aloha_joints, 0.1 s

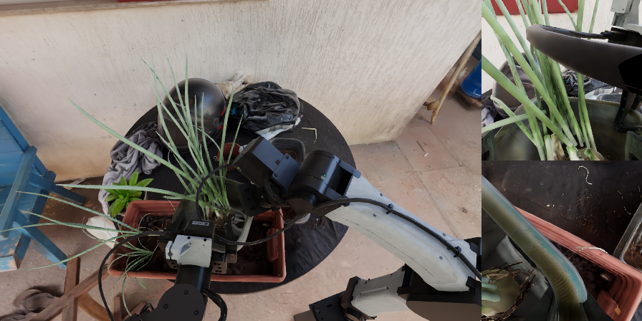R joints 40 87 100 -74 8 33, 278 -103 289, 46 20 -87, 14 -98 -15, 14. L joints -72 69 56 4 -49 -6, 230 8 346, 92 -38 -10, -39 -92 -1, 88. Camera 37 -3 800, 55 -17 -82, -30 -95 0
[-1.261, 1.200, 0.983, 0.066, -0.860, -0.101, 0.90, 0.704, 1.514, 1.745, -1.300, 0.142, 0.574, 0.14]

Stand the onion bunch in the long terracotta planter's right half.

[-1.228, 1.231, 0.996, 0.089, -0.843, -0.097, 0.88, 0.704, 1.514, 1.745, -1.300, 0.142, 0.576, 0.00]
